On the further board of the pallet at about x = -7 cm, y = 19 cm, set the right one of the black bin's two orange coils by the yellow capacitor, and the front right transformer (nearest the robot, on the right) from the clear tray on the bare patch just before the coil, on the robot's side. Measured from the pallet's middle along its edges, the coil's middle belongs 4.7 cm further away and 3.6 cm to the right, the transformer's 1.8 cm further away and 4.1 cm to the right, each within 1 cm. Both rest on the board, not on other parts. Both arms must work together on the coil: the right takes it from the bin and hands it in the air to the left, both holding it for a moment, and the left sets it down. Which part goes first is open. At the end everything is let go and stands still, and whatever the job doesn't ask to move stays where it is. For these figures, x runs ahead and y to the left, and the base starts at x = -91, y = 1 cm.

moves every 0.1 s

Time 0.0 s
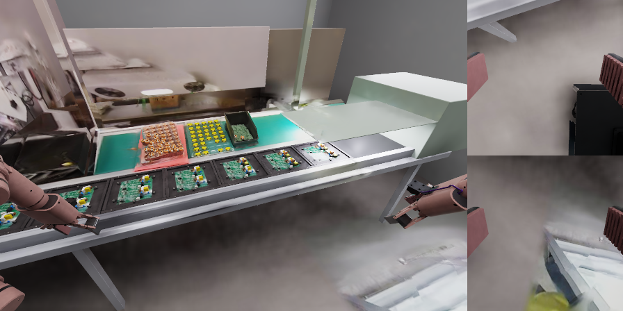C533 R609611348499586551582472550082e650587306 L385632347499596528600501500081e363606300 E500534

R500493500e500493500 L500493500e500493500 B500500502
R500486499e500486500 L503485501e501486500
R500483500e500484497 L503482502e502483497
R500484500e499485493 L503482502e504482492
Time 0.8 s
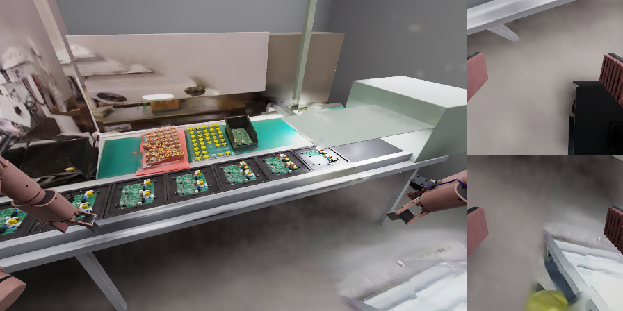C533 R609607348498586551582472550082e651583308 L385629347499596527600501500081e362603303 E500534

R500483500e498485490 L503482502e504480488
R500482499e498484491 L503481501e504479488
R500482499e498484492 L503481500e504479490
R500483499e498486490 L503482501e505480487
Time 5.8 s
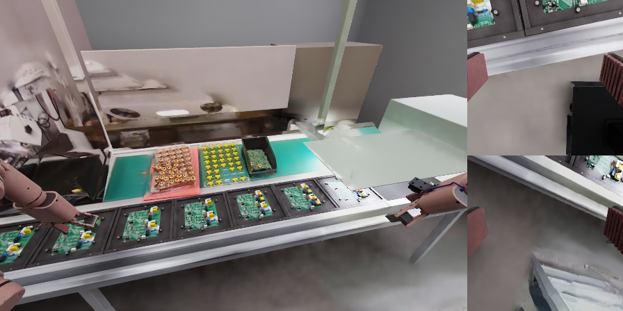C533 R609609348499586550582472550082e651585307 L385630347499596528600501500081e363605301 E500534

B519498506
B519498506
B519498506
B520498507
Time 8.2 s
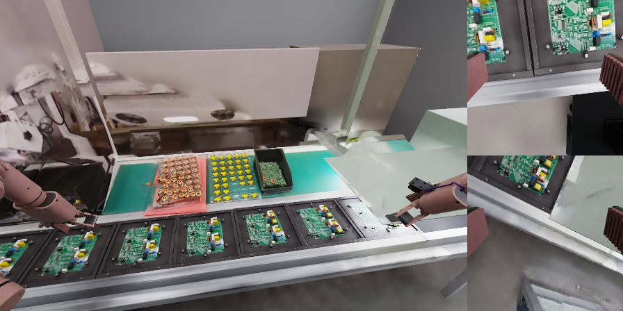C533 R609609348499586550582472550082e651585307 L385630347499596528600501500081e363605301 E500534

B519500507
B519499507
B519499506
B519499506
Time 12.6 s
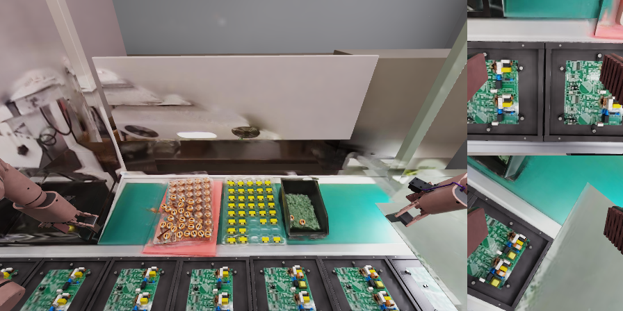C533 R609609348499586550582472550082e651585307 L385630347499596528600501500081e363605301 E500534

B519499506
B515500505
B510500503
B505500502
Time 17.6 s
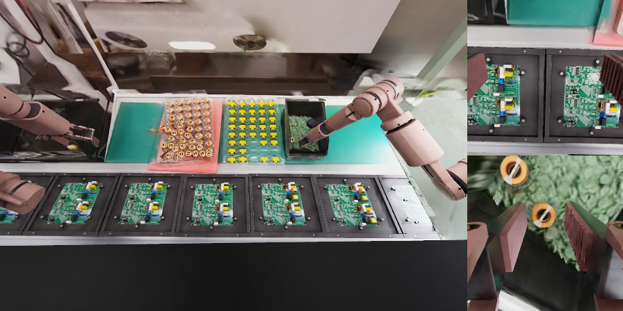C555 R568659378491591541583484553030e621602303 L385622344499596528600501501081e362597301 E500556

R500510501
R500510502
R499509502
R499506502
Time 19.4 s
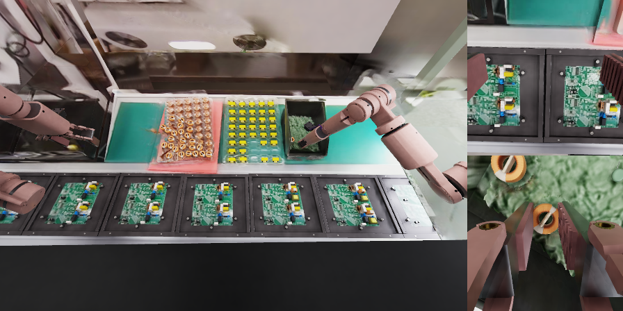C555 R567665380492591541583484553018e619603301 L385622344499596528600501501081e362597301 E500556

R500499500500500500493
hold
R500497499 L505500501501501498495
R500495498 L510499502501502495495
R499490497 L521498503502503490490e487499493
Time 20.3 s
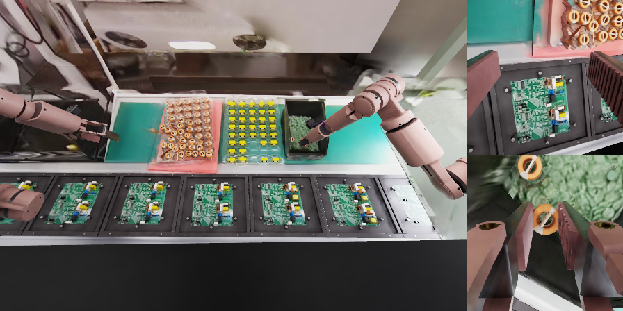C555 R565655374492591540583484553019e619601304 L406620348534588534594468487066e361602294 E500556

R492460486 L542497505503506479493
R487462486497503504490 L542497506504506480491
R482466487494506508490 L543497506504507480494
R477474489490509513490 L542498505503507480491
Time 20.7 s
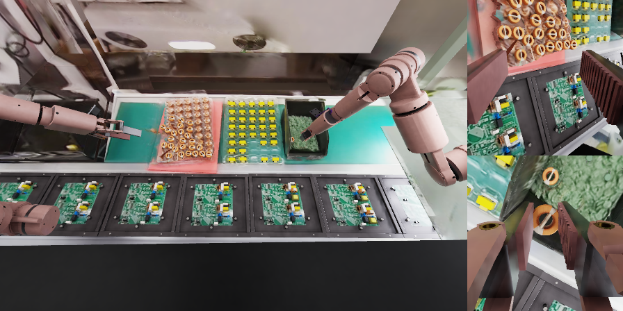C555 R560640368487593534588495548018e615597309 L425618351563570533577442474055e369611285 E500556

R473480492486512518490 L541497505503507480493
R471485493483514520490 L542496505504507479491
R469489494482516522490 L542497505504506479494
R469489494482516523490 L542497506503506479491
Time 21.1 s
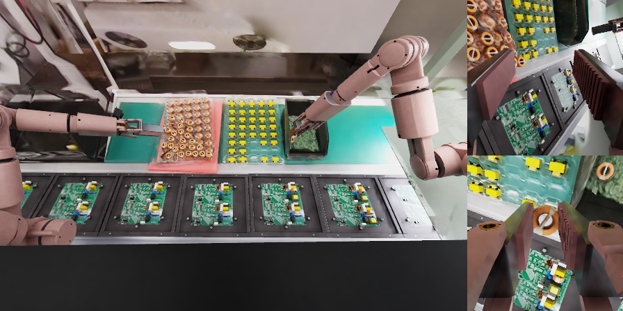C555 R546633365462591516591534524018e607597311 L444617354585543529552424461045e379616278 E500556

R470488494481516523490 L543496506503507480494
R469489494481516522490 L543497505503507480491
R469489494481516522490 L542497505503507480494
R469488493481516523490 L541496506504507480492
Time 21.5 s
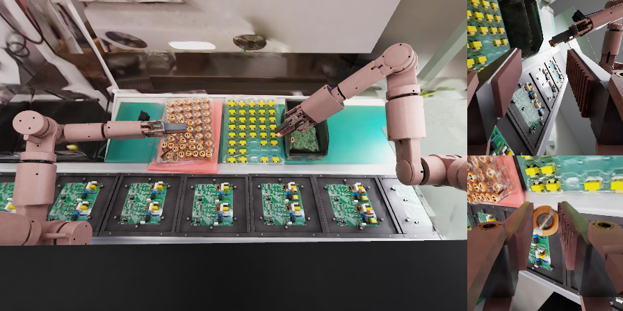C555 R533628362435576503575565487018e600601308 L463616357597513520522415452035e389618278 E500556

R469489493481516523490 L542496505503507479495
R469489494481515522490 L539495503502506484500
R469489494481515523490 L537498502501505488500
R470489493481516523490 L534499499501503492500
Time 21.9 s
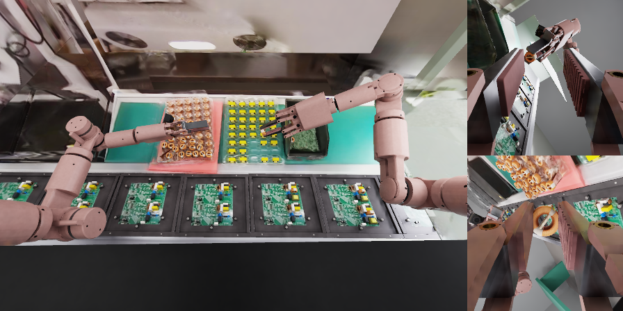C555 R519623359413550503542576451018e591608298 L479615358599490513498415448032e397615284 E500556

R470489493481516522490 L530500497500501496500
R469489494481516523490 L526499496
R470489494481516523490 L522500495
R474491493483513520490 L515500497
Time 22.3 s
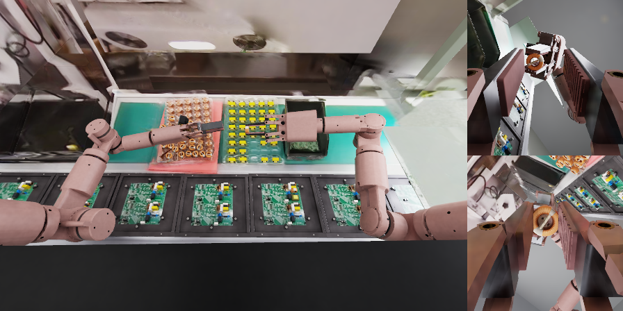C555 R507618357404524514506567426018e579614284 L489614357598487513496415448032e404614284 E500556

R477491494485511517490 L509500498
R483493496489509512490e473497474 L505500499
R489496497494505508490
R496499499497502504490
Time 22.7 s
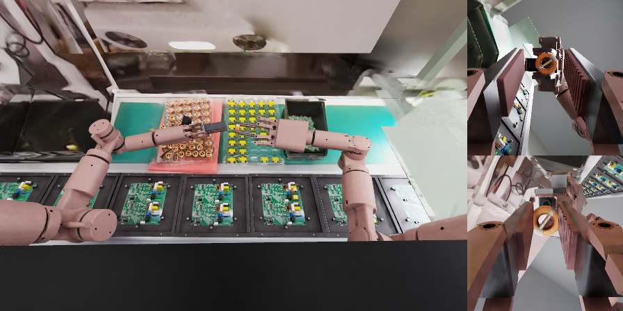C555 R500615356403508525483553417018e568614272 L491614357598487513495415448032e405614283 E500556

hold
hold
hold
L502499499
L504499499
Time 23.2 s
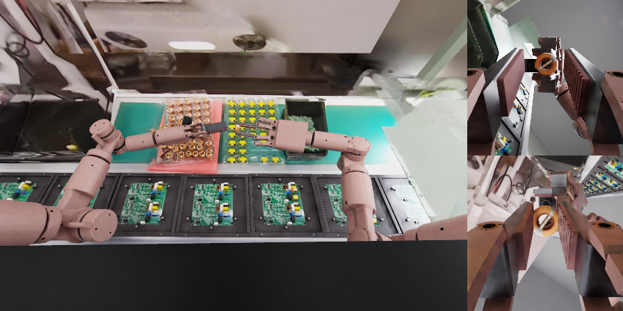C555 R500615355403507525483553417018e567614272 L492614357598487513496415447032e405614283 E500556

L507500498
L509499497
L510499497
L511500497
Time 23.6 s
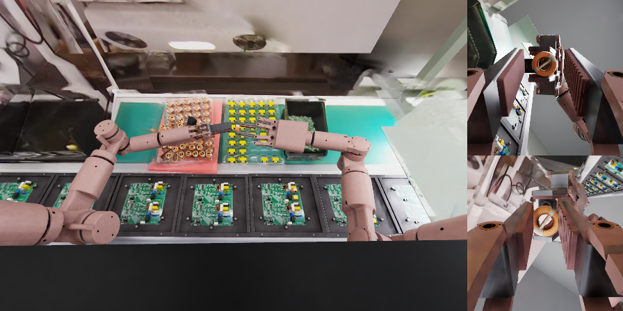C555 R500615355403507525483553417018e567614272 L496614356598487513496415447032e408614282 E500556

L509500498
L506499499
L504499499
L502500499
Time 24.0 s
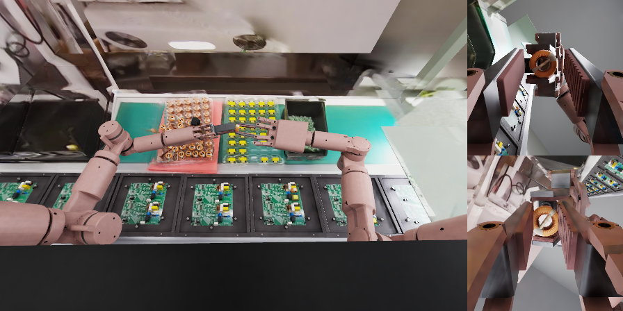C555 R500615355403507525483553417018e567614272 L498614356598487513495415447032e409614282 E500556

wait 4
L501500500
L502500500
hold
hold
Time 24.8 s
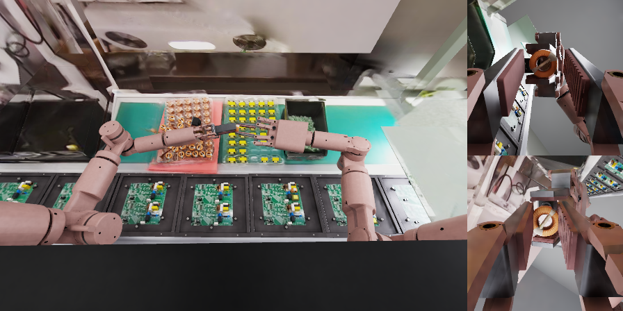C555 R500615355403507525483553417018e567614272 L499614355598487513495415447032e409614282 E500556

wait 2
L501500500
L501500500
L501500500500500500493
L501499500500500500493
L500499500500501500487
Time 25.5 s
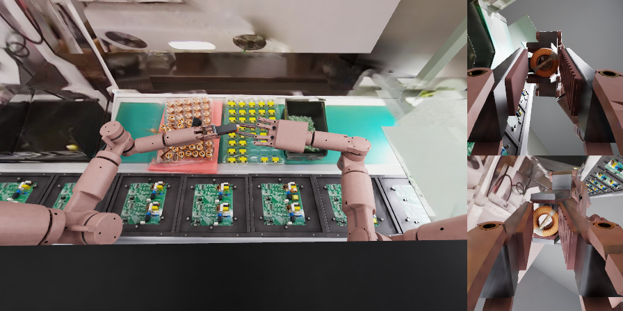C555 R500615355403507525483553417018e567614272 L499614355598487513495415448024e410614282 E500556

L500500501500500500487
L501500501500500500487
L500499499500500500489
L500500500500500500493
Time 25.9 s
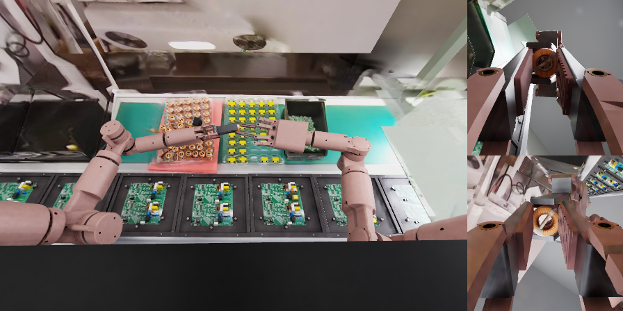C555 R500615355403507525483553417018e567614272 L500614355598487512495415448018e410614282 E500556

L500500500500500500493
L500499500500500500493
hold
hold
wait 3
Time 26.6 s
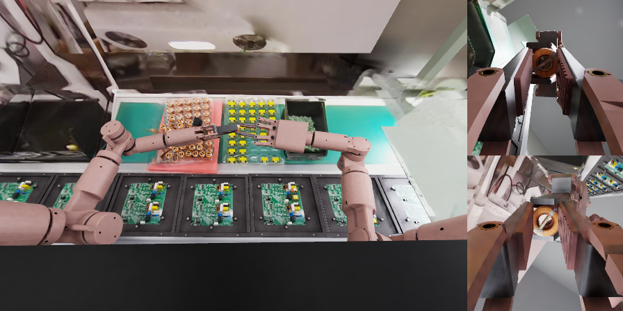C555 R500615355403507525483553417018e567614272 L500614355598487512495415448018e410614282 E500556

R500499500500500500519
R500499500500500500519
R500500500500500500515
hold
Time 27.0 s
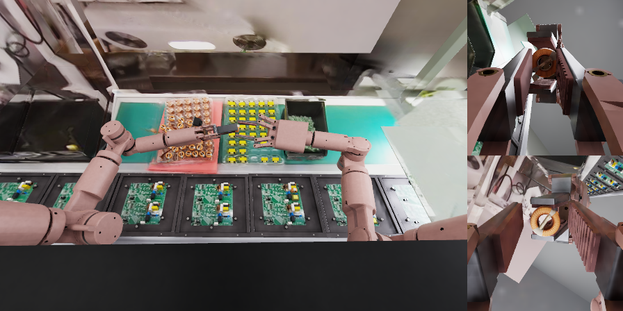C555 R500615355403507525483552417036e568614272 L500614355598487512495415447018e410614282 E500556

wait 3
R503500500 L498500500
R506500499 L496500501
R510500498501500499500 L493500502500500501490
R515502497501500498500 L490500501500500502490
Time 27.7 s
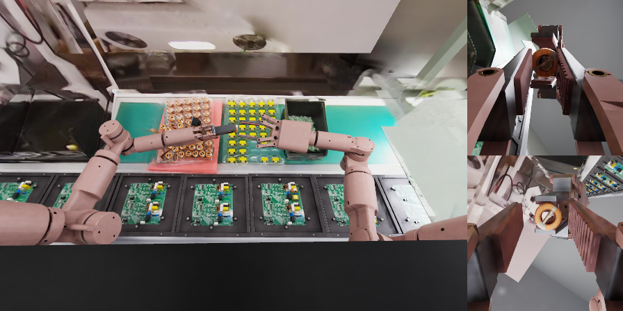C555 R503615355403508525483553417036e570614273 L498614355599488512496415448018e408614282 E500556

R519507497504498491500e521507504 L490505500498501508490
R520511497508495486500e526507510 L492509498497502513490
R520516498512493479500 L495512496497503518490
R519519499514492474500 L498516494495504522490
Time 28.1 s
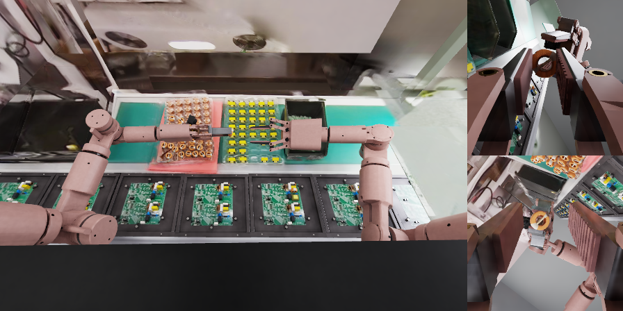C555 R511621354405525521500563423036e578617276 L495618355599507510510413453018e406615283 E500556

R519520498516491472500 L498516493496504524490
R518520499516490471500 L497516494496503524490
R519520499516490470500 L498516494496504524490
R520519500517490471500 L499516494496504524490
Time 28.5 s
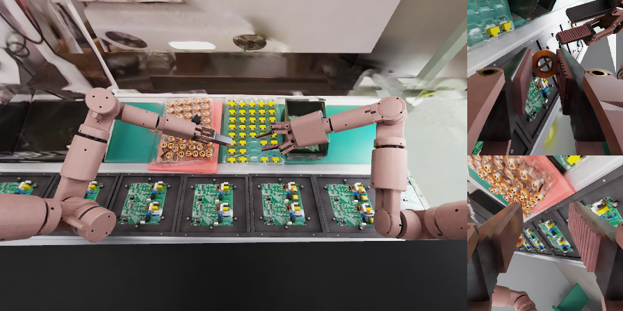C555 R519630353421559518540571442036e588616285 L494627351590543501540418459018e405611290 E500556

R519519500517490471500 L499515494497502524490
R518519499516491471500 L498515494499501524490
R519520499516490471500 L498516494502497523490
R519518499516490471500 L500515494505494521490
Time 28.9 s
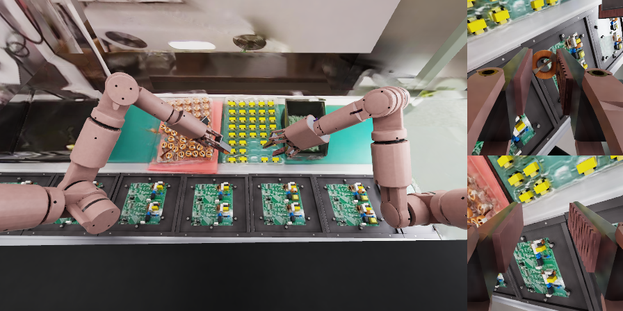C555 R528640352454585528580553471036e593613290 L492635349565576502571440462018e412605298 E500556

R519518499516491471500 L500516492507493521490
R516518498516489472500 L498517494509490521490e515499496
R517519500515490473500 L499517493509490521490e515497497
R516520500514491474500 L498518492509491521490
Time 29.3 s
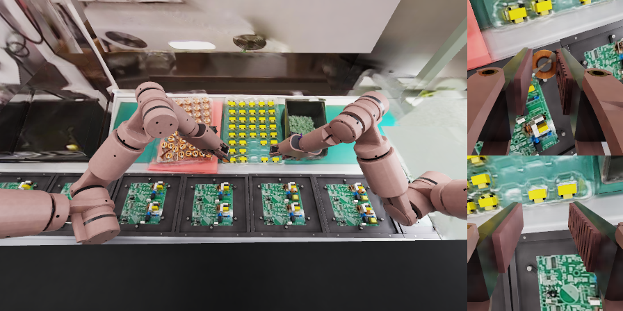C555 R536648352483589543597523491036e595612292 L491642347540590518589467469018e419604296 E500556

R511521504510493480500 L499517491509492520490
R509522508507495486500 L499517491508492519490
R505522510504497493500 L500519487506493514490e514493498
R501521511 L500521485504496509490e506498497
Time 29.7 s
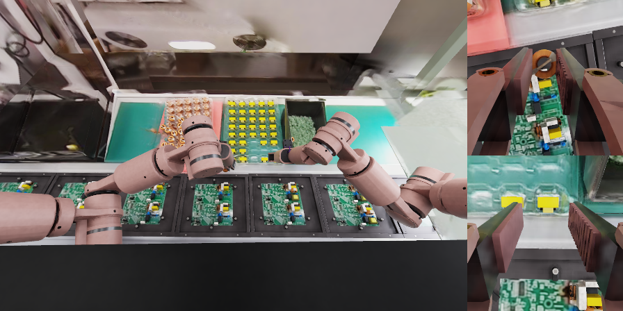C555 R539657356498585553600502501036e595612291 L490651341510594532598497480018e428602293 E500556

R501515508 L499522483503499505490
R501508504 L500525479
R501504502 L500523480
L499520483
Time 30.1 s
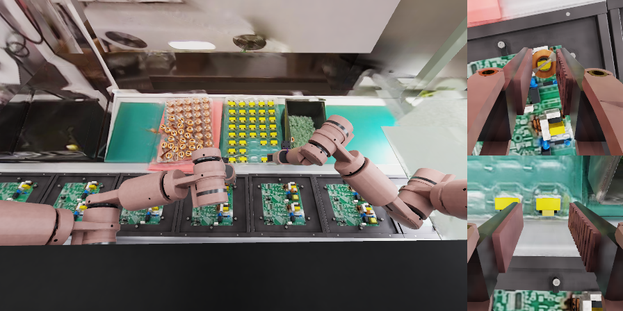C555 R539661358498585553600501501036e596612290 L490661333507594534598500480018e427606289 E500556

L499514488
L499508492
L500504497
hold
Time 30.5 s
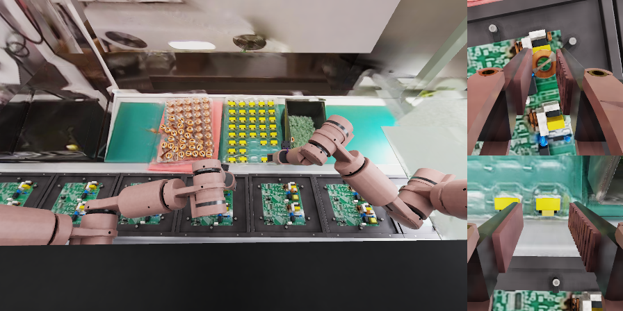C555 R539661358498585553600501501036e596612290 L490664331507594533598500480018e426608286 E500556

hold
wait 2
R500501501 L500501499
R500503502 L500503499
R501507504 L500506499
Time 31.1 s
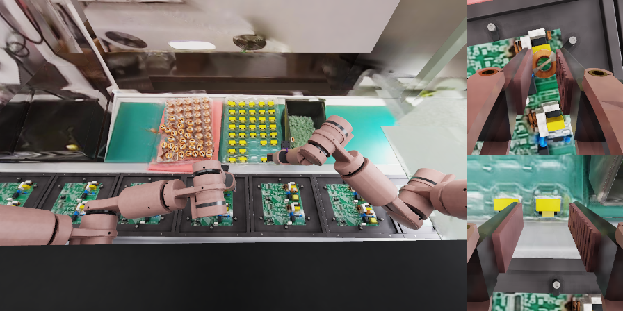C555 R539662359498585553600501501036e596613290 L490665330507594533598500480018e426608286 E500556

R501510507 L500508499
R502511507 L499509499e502503491
R502512507 L499509499e502504490
R501510506 L500508498
